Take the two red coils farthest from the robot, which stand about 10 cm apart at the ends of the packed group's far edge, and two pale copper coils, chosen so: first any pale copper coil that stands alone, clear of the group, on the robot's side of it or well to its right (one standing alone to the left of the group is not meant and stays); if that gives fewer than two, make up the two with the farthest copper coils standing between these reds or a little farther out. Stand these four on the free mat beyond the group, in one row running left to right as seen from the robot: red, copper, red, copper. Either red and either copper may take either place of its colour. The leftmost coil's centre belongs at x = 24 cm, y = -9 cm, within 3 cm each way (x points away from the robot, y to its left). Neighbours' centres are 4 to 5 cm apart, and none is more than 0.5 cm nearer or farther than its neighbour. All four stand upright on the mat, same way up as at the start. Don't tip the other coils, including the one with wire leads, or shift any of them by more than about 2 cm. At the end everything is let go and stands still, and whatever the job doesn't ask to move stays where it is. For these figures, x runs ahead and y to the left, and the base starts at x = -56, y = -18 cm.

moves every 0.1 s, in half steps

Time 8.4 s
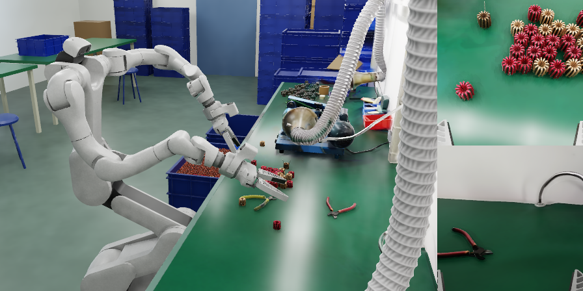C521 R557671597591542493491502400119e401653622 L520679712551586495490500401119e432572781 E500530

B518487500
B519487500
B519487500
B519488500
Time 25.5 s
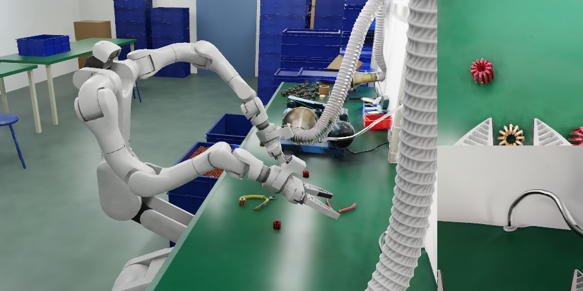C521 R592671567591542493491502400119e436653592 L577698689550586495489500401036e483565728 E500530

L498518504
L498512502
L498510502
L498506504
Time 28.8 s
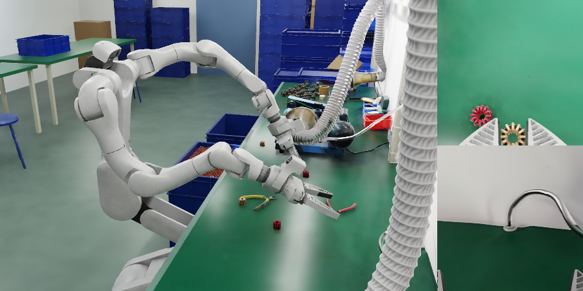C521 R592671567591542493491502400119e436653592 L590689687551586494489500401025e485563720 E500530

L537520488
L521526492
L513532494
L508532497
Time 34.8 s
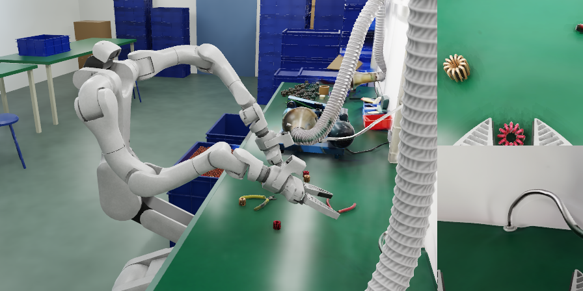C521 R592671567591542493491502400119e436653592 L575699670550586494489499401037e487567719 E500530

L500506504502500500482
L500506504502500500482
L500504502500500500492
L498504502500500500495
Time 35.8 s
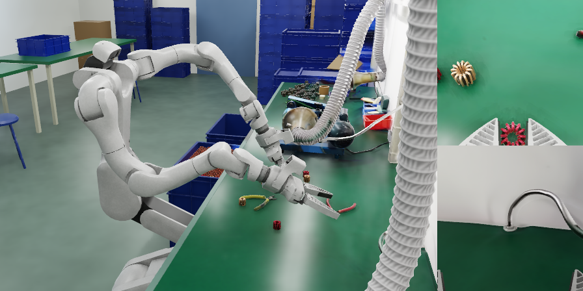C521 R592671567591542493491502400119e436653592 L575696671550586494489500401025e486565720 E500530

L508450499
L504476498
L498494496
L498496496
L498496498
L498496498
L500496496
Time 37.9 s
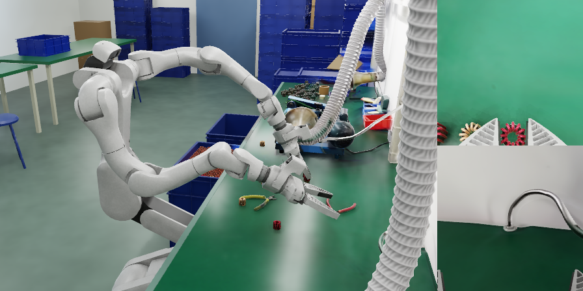C521 R592671567591542493491502400119e436653592 L594693673551586494490499401025e489568708 E500530

L506528501
L502520502
L498518500
L498518500
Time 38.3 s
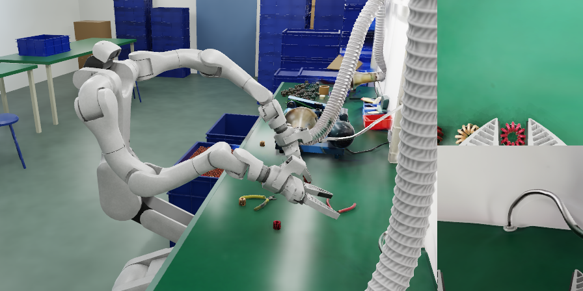C521 R592671567591542493491502400119e436653592 L594696673550586494489499401025e490571706 E500530

L500520502
L500520502
L500518502
L500514502
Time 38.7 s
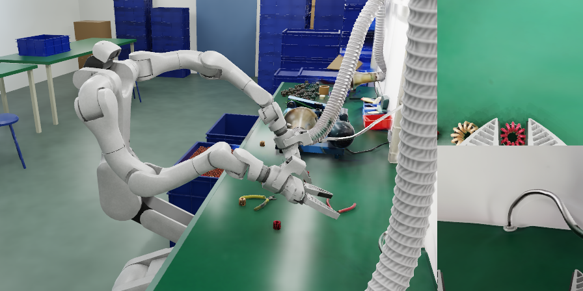C521 R592671567591542493491502400119e436653592 L594699673550586494489499401025e490573705 E500530

L500508504
L500506504
L500504504
L500504504
L500504504
L498504502
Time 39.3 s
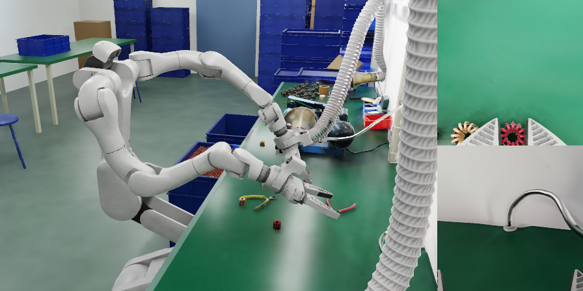C521 R592671567591542493491502400119e436653592 L595699673551586494489500401025e490573705 E500530

hold
hold
hold
L498502500502500502514
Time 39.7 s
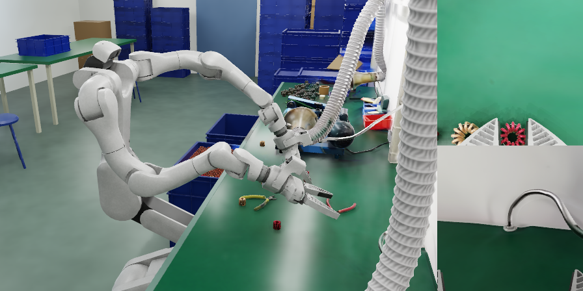C521 R592671567591542493491502400119e436653592 L595699673551586494489500401025e490573705 E500530

L498502500502500502513
L496484500500500500509
L494464501
L474448487
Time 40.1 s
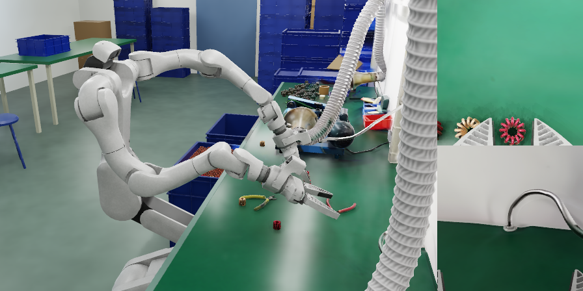C521 R592671567591542493491502400119e436653592 L593698673550586495489500401036e490571707 E500530

L453444473
L441460460
L445478458
L445490458
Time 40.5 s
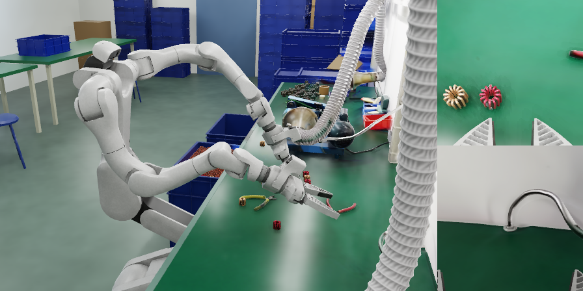C521 R592671567591542493491502400119e436653592 L580692667550586495489501401036e487564714 E500530

L445490458
L443490456
L443490456
L443492458
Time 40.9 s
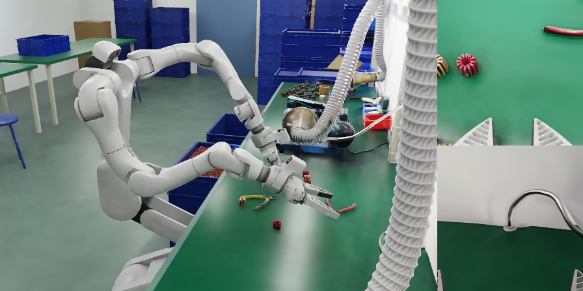C521 R592671567591542493491502400119e436653592 L569692660550586495489501401036e486562717 E500530

L443492456
L445494458
L443494458
L439496456e501480470
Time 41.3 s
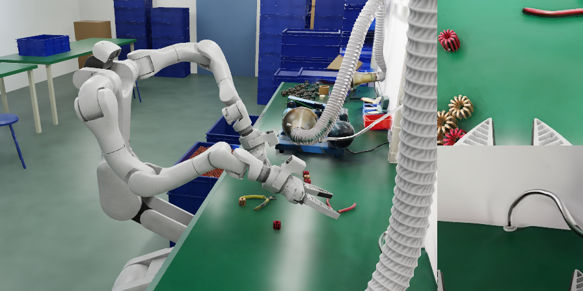C521 R592671567591542493491502400119e436653592 L557692653551586495489500401036e486562717 E500530

L439498456e502474460
L447490454
L445490456
L441496458
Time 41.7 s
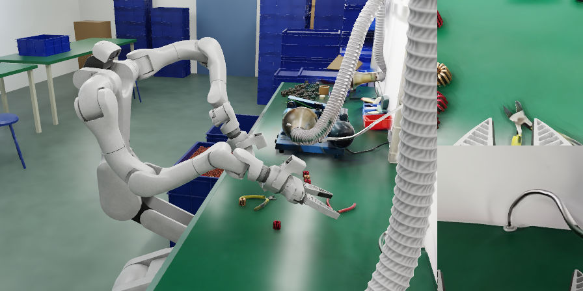C521 R592671567591542493491502400119e436653592 L544692644551586495489500401036e487559709 E500530

L437500457e500478444
L437502459e499472432
L451490457
L469492471
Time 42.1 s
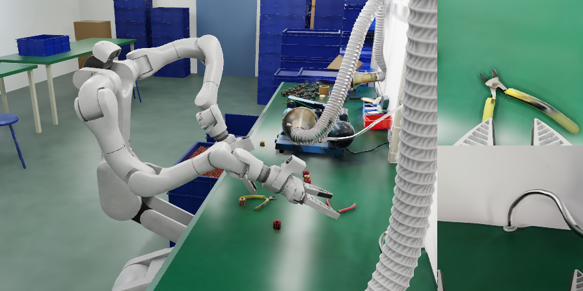C521 R592671567591542493491502400119e436653592 L532692637550586494489500401036e487556700 E500530

L471496477e493482458
L470500479e493480453
L477494476
L482494482
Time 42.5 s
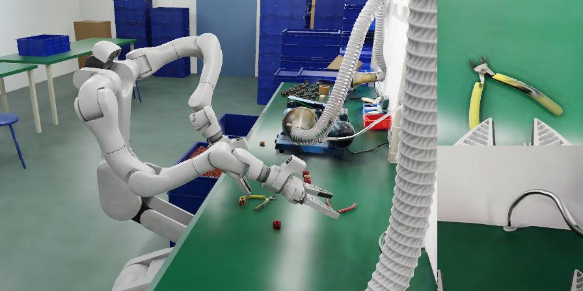C521 R592671567591542493491502400119e436653592 L527693634550586494489500401036e486554694 E500530

L484496486
L487498487e493490475
L487500489e493488475
L491496489
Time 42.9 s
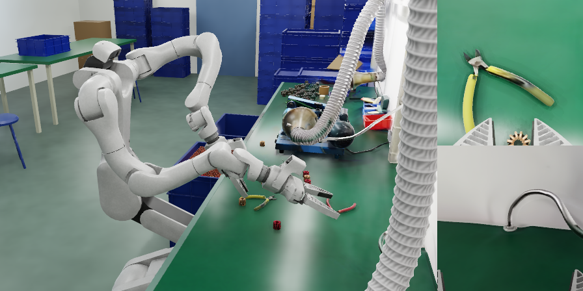C521 R592671567591542493491502400119e436653592 L524693632550586494489500401036e485553690 E500530

L491496491
L489496491
L493498493
L497498494
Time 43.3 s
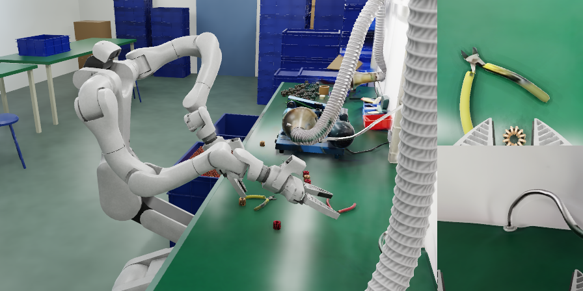C521 R592671567591542493491502400119e436653592 L522692631551586494489500401036e485553689 E500530

hold
hold
hold
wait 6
L500510500
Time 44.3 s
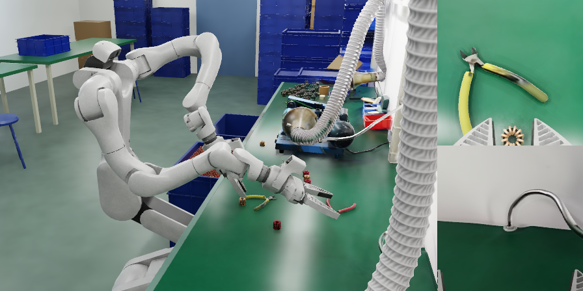C521 R592671567591542493491502400119e436653592 L522692631551586494489500401036e485553689 E500530

L500518500
L500524502
L502526500
L502524500
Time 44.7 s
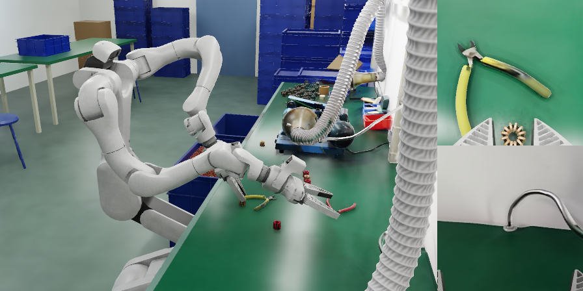C521 R592671567591542493491502400119e436653592 L522697631550586495489500401036e486556687 E500530

L502522500
L502518500
L502514500
L502508500
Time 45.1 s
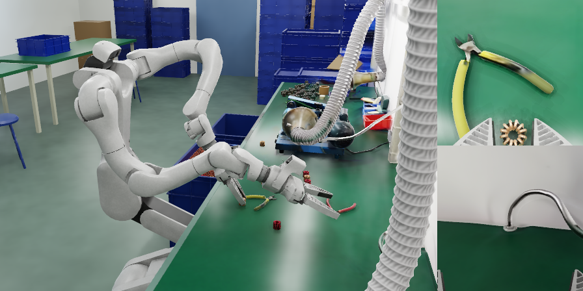C521 R592671567591542493491502400119e436653592 L522700631550586495489500401036e487559686 E500530

L502504500
Le497496492
L504500500e497496492
L506498499500500500483
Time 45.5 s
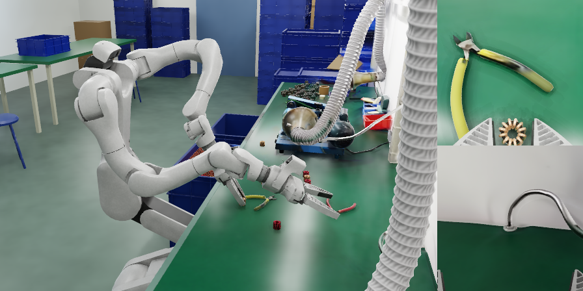C521 R592671567591542493491502400119e436653592 L522700631550586494489500401036e486559685 E500530

L504498500500498500483
L500500500500500500492
L500500500500500500495
L500500500500500500495
L500500500500500500495
L502486500500500500505
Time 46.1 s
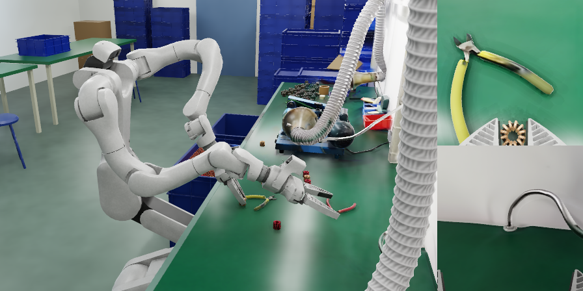C521 R592671567591542493491502400119e436653592 L522700631550586495489500401025e486558685 E500530

L502474502
L504452502
L507434505
L506454503
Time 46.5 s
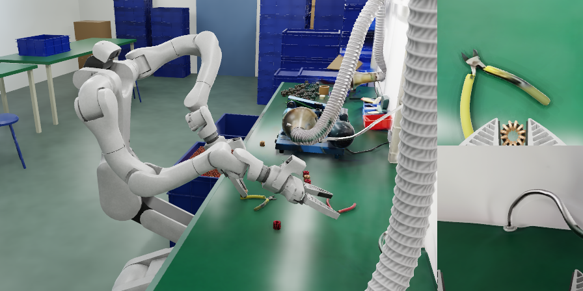C521 R592671567591542493491502400119e436653592 L524691631550586495489500401025e485551689 E500530

L502482502
hold
L496500500
L496500500
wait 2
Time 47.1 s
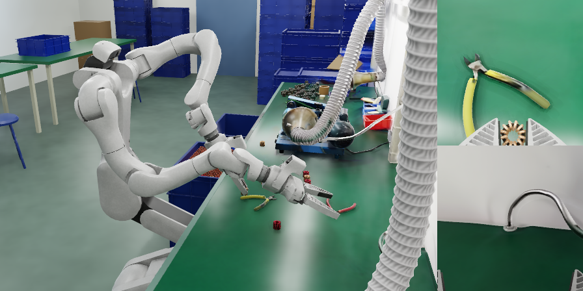C521 R592671567591542493491502400119e436653592 L524690632550586495489500401025e484550690 E500530

hold
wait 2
L510500503
L521500508
L546498519
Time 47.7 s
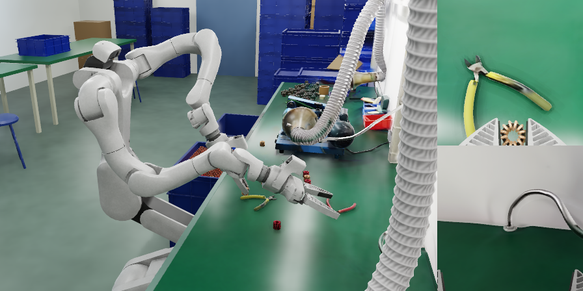C521 R592671567591542493491502400119e436653592 L526690633550587495489500401025e484550691 E500530

L564500529
L574498530
L576496530
L555496522
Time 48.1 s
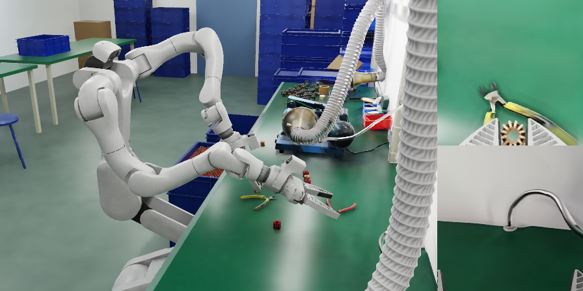C521 R592671567591542493491502400119e436653592 L538690638550587495489500401025e484549696 E500530

L555498524e505512528
L565500527e505516532
L568502533
L566502531
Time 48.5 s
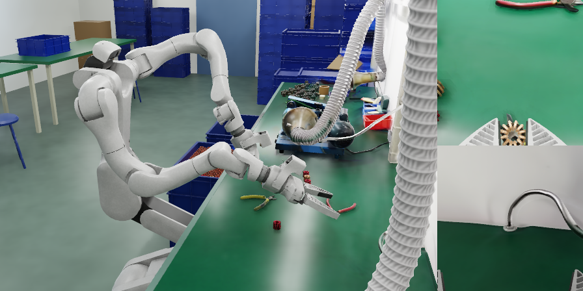C521 R592671567591542493491502400119e436653592 L550689643550586494489500401025e485551700 E500530

L568504533
L566504531
L566504533e508522517
L568504535e508526519
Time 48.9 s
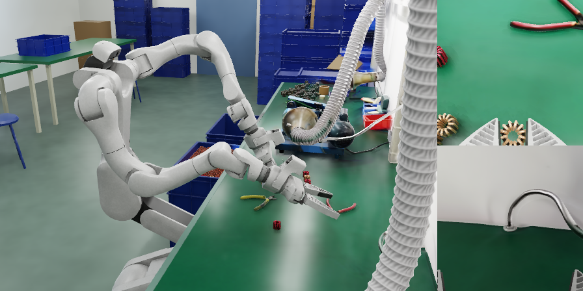C521 R592671567591542493491502400119e436653592 L563689648550586494489500401025e486553702 E500530

L564506535
L564506533
L568504531
L564506531
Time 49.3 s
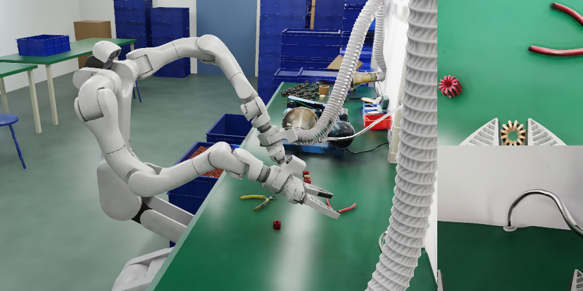C521 R592671567591542493491502400119e436653592 L577689654550586494489499401025e487557702 E500530

L562510533
L564512533e511536489
L558512532e511538487
L532512521
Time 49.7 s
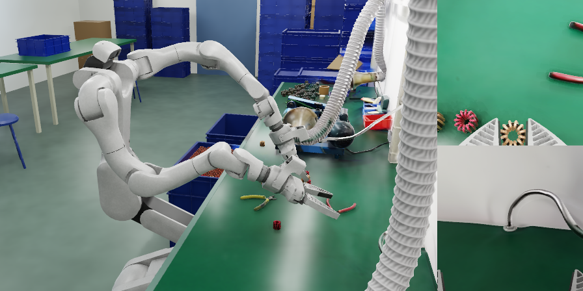C521 R592671567591542493491502400119e436653592 L588689660550586495490500401025e489563700 E500530

L521522512
L519530508
L517532510
L513528509
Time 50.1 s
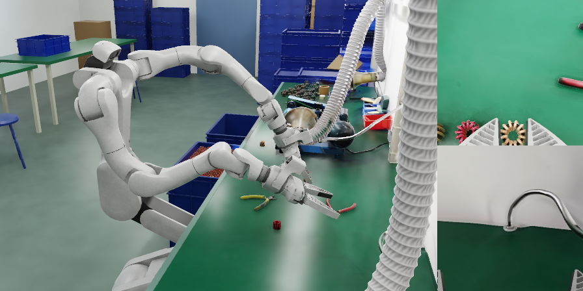C521 R592671567591542493491502400119e436653592 L592693661550586494490499401025e490567697 E500530

L507520507
L503520506
L500520504
L498520504
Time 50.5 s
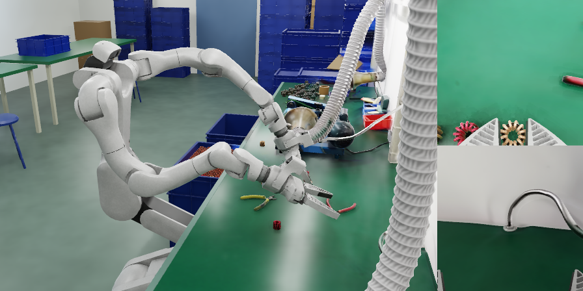C521 R592671567591542493491502400119e436653592 L593697662550586494489500401025e490570696 E500530

L500518504
L505518506
L504518504
L502512504
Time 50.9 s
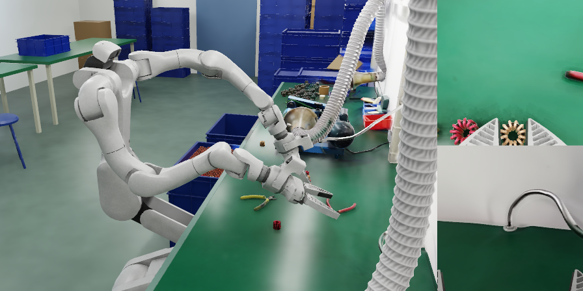C521 R592671567591542493491502400119e436653592 L592699662550587494489500401025e490571695 E500530

L502506504
L504502504
L502504504
L502504504
hold
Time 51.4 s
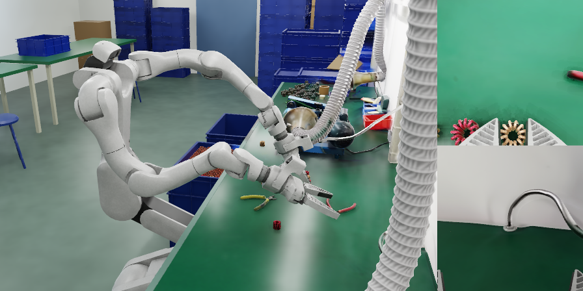C521 R592671567591542493491502400119e436653592 L593700662550586495489500401025e490572695 E500530

hold
hold
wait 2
L500500500500500500514
L500500500500500500513
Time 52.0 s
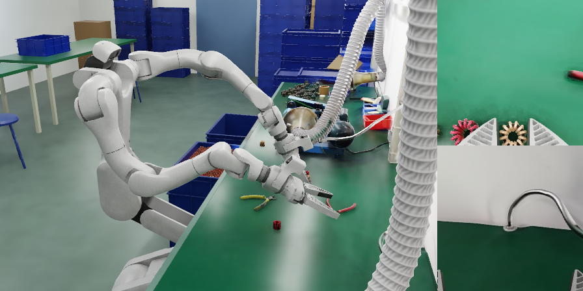C521 R592671567591542493491502400119e436653592 L593700662550586495489500401028e490572695 E500530

L498484500500500500509
L496470500
L485446508
L471430513
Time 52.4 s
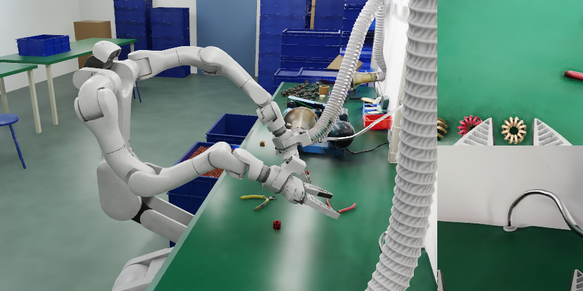C521 R592671567591542493491502400119e436653592 L590694663550587495489501401036e489566699 E500530

L457428529
L446432540
L439436545
L440436543
